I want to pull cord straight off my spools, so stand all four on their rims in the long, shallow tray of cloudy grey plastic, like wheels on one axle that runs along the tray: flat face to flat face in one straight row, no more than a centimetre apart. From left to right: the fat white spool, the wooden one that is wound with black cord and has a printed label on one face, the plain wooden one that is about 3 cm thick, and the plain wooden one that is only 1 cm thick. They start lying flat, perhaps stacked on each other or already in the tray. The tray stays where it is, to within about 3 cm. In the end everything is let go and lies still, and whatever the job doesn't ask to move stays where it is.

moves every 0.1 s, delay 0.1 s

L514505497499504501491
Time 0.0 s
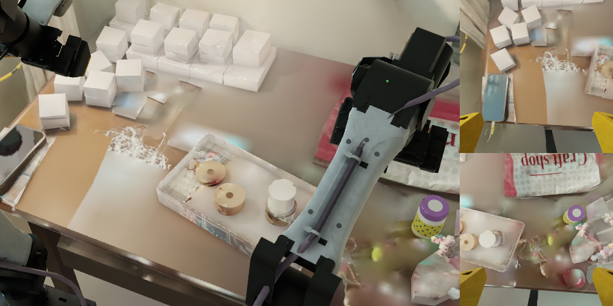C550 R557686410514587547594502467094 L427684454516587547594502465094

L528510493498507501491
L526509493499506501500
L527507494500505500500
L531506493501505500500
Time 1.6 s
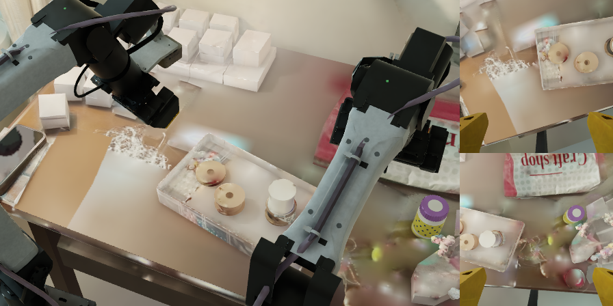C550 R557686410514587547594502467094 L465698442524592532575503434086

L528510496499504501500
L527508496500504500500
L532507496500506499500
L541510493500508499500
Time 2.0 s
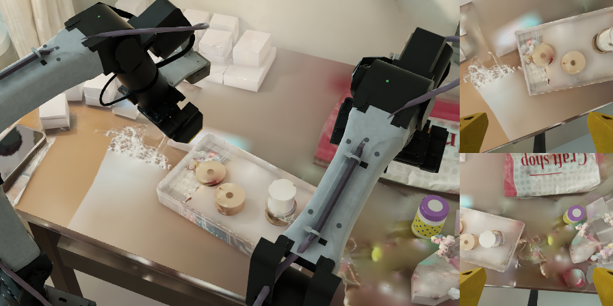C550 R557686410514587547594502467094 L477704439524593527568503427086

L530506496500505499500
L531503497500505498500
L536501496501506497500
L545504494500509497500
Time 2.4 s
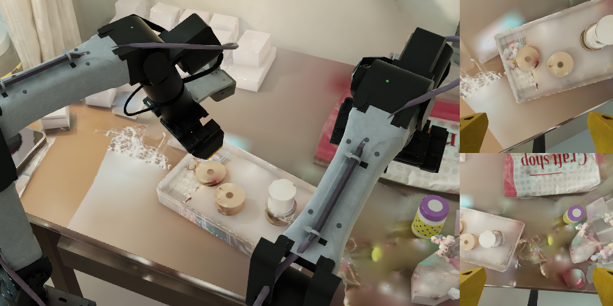C550 R557686410514587547594502467094 L485710436523595522561503421086

L534501496500506497500
L534501497500506497500
L539501496501508496500
L547505493500510496500
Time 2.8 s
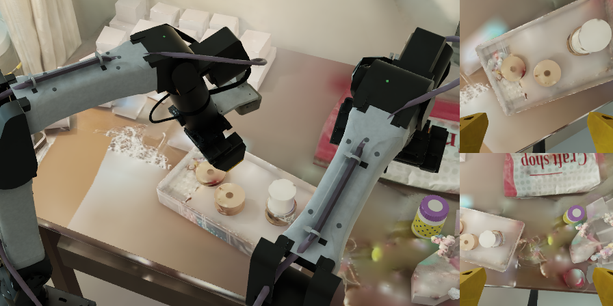C550 R557686410514587547594502467094 L493714434522596519556504417086

L535503494499508497500
L535504494499508497500
L537502494500509496500
L540505492499510496500
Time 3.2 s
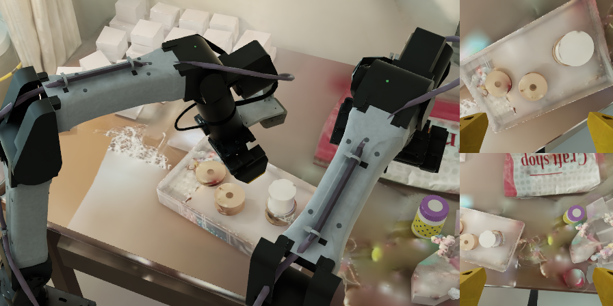C550 R557686410514587547594502467094 L503719432522596516550503413086

L535505493499509496500
L529504495499508496500
L525501496500507496500
L523500496500506496500
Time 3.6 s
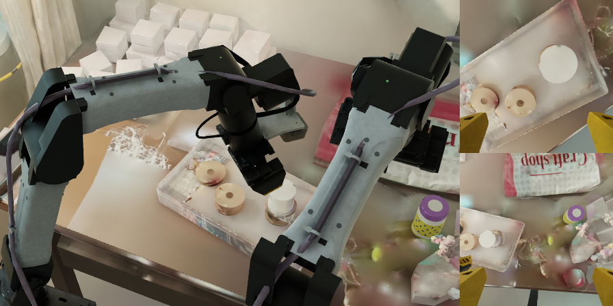C550 R557686410514587547594502467094 L511724430522597512542502409086

L522499497500505495500
L520498497500505495500
L519497497500505495500
L519497497500505496500
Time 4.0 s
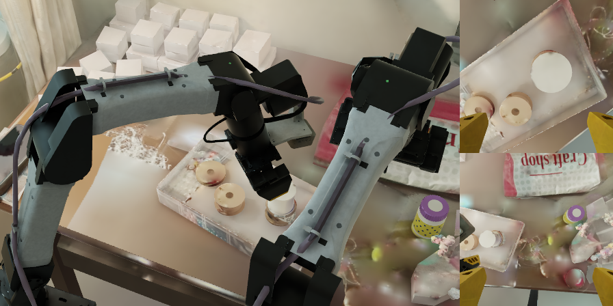C550 R557686410514587547594502467094 L514727429522597510539501408086

L520498497500504496500
L518497497500504496500
L516495498500503496500
L515492499500503495500
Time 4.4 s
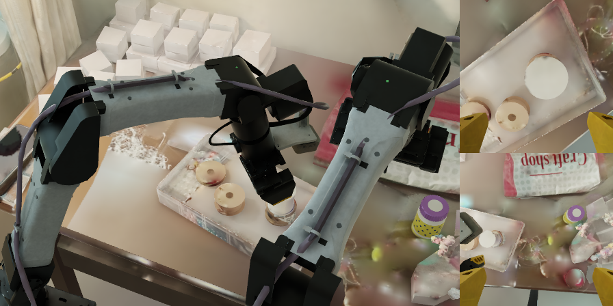C550 R557686410514587547594502467094 L516729428522597509536501407086

L514491499501502495500
L512492499501502495500
L512492499501502495500
L509493499500501497500
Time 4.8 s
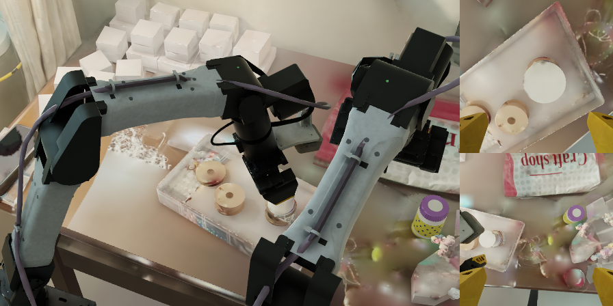C550 R557686410514587547594502467094 L518728428524597509535500407086

L506495499
L503498499
L500502499
L499502499
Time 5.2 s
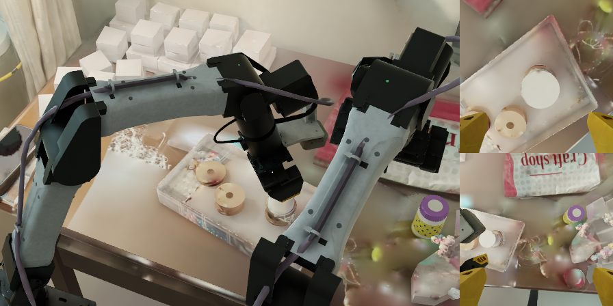C550 R557686410514587547594502467094 L520726428527596510535500406086

hold
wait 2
L503512500
L506523501
L505524501
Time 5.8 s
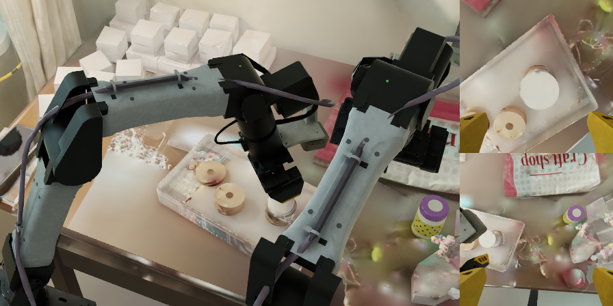C550 R557686410514587547594502467094 L521727428528596510534500406086

L498530498499500503500
L497530498499500503500
L497529498499500503500
L496527498498499503500
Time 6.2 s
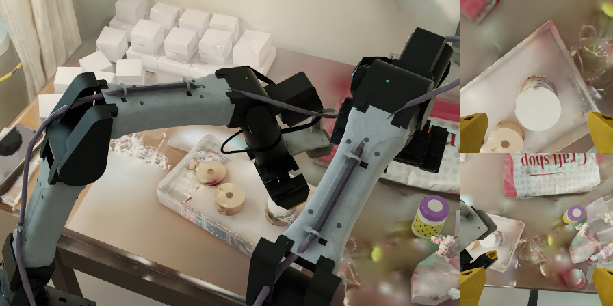C550 R557686410514587547594502467094 L524733429529595510534500406086

L495522498499499503500
L495520499499499503500
L496518499
L496520499
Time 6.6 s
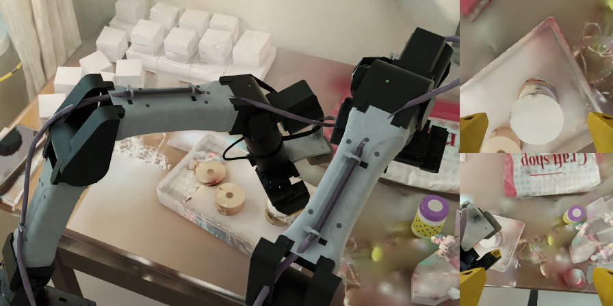C550 R557686410514587547594502467094 L524737429529595510534500406086

L496521499499499503500
L496521499499499503500
L495519499499499503500
L494516499499499503500
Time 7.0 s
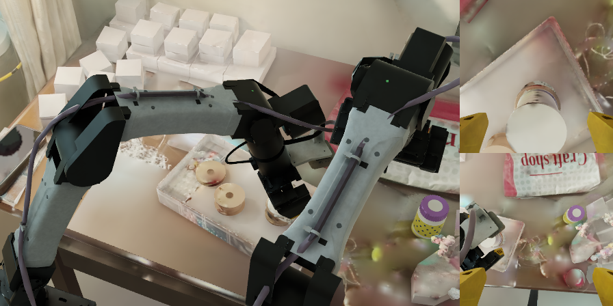C550 R557686410514587547594502467094 L525740429529595510533500406086

L494513499
L494512499
L494511499
L494511499
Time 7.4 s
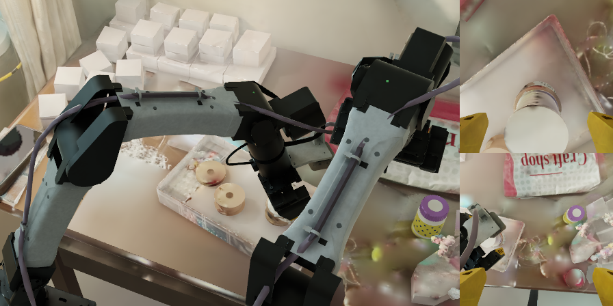C550 R557686410514587547594502467094 L525740429528595510533500406086

L495509499
L497505500
L498502500
hold
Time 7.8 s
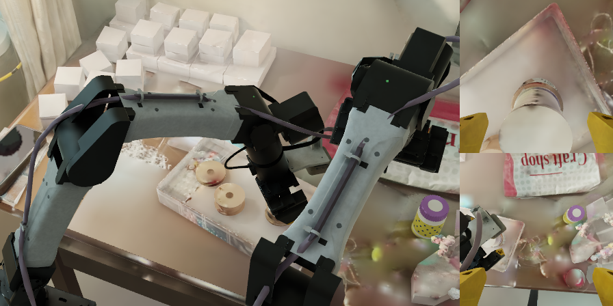C550 R557686410514587547594502467094 L524743428526596509534500406086

hold
hold
hold
R500500500498487493488 L500499501500500499460
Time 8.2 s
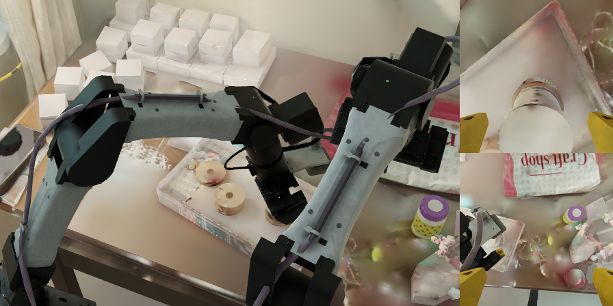C550 R557686410514587547594502467094 L524743428526596509534499406086

R500500500496474486488 L500499500500500499460
R500500500494458477493 L500499500500500500470
R500500500492447471500 L499498501500500500485
R499500500491440467500 L500498501500500500486
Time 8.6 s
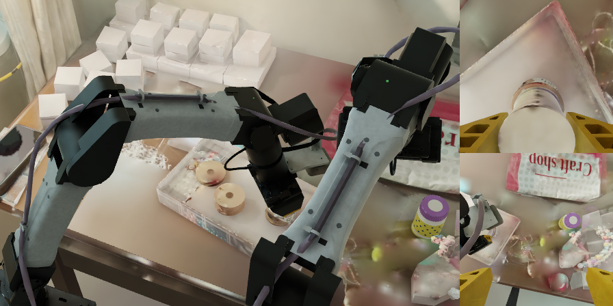C550 R557686410514587546599489491082 L524744428526596509534499406048

R499500500490437465500 L500498500500500500487
R499500500490435464500 L499488501500501500487
R500500500490434463500 L498477501
R500500500491442468500 L493464503501503499490
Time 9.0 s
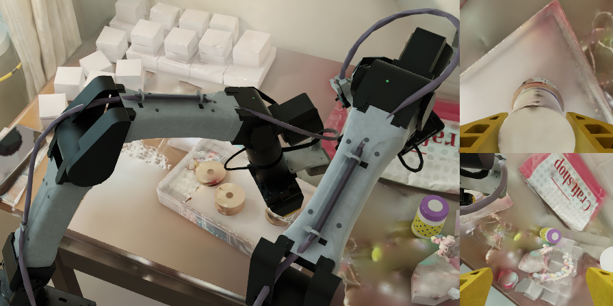C550 R557686410514587546578461549082 L523743428524597508534499406048

R500500500492450472500 L491454507502505496490
R500500499494463479500 L494452508503505493490
R493505502495474485500 L485453512503506491490
R487510505496482488500 L476459514503506491490
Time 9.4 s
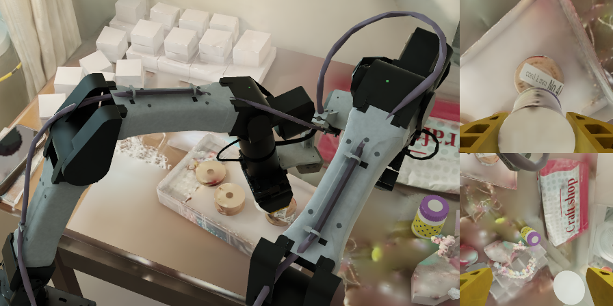C550 R557686410515587546539452579082 L518740427519598506532500405048

R482513506497486490500 L464468512502507494490
R480512505497489490500 L458479510501508496490
R480511504498490490500 L458485508500509497490
R480512505498491489500 L459487507500510496490
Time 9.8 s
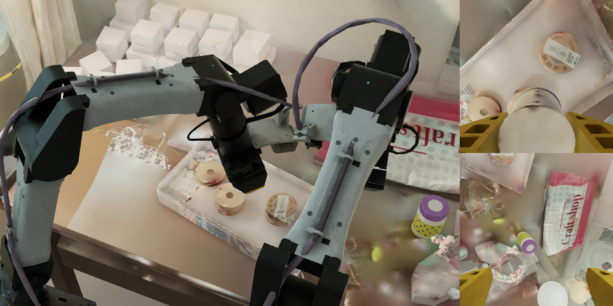C550 R550692414515589544516454587082 L506732432523597506528500404048

R481513505497492489500 L460486508501510495490
R481513505497493489500 L461486507501510495490
R483513505498494490500 L462486508502510495490
R483514505498494490500 L462488507501510495490
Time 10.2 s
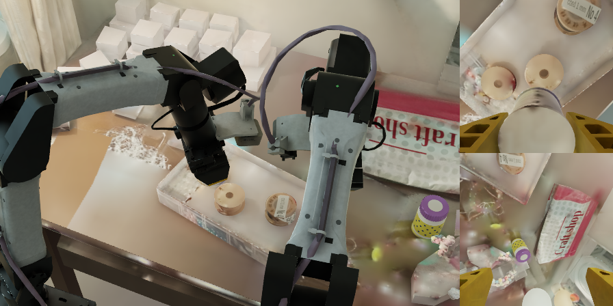C550 R542697417517589543502457590082 L493731435524597504524498403048

R483514505498494490500 L460489507501510496490
R482513506498494490500 L460490505501511496490
R483514507498494490500 L460491504501511496490
R483516508498494490500 L460492504501511496490
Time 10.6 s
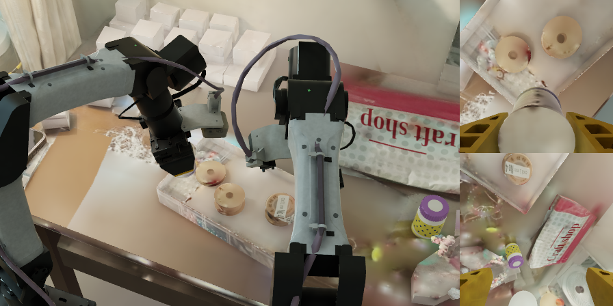C550 R534703420521588542486460591082 L477730440525597503518498402048

R484519508497494490500 L460494505501511496490
R484520508496493490500 L461496505501512496490
R483520509496493489500 L461498504501512496490
R483520509496493489500 L462500503502512495490
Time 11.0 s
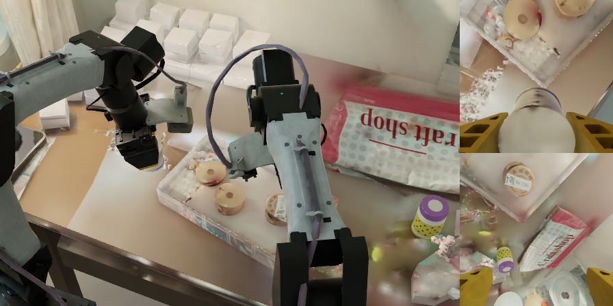C550 R527708423525588541474465590082 L463731443525597500513497401048

R483520509496493489500 L463503503502512495490
R484520508497493489500 L464506503502512495490
R484519509497492490500 L466508503502512496490
R483520508497492489500 L469513503502512496490
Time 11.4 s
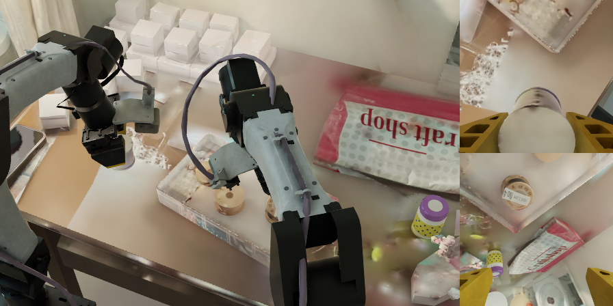C550 R519715427529587540462472588082 L449734446526597499507497400048

R483521509496491489500 L471518503502512496490
R483521508496491489500 L474522503501512496490
R482524509496489488500 L479529504501512496490
R479527510496488486500 L483534503501511496490
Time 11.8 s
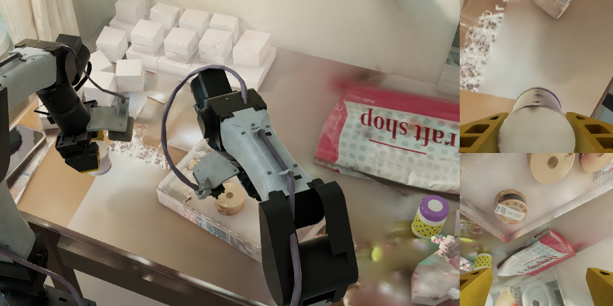C550 R512722430532586540451479585082 L437741448526596497500497400048

R486522507496490488500 L490526500500509496490
R489521506496491489500 L497519498500507496490
R490518506497492490500 L502514500501504496490
R488519506497491490500 L503513499500503496490
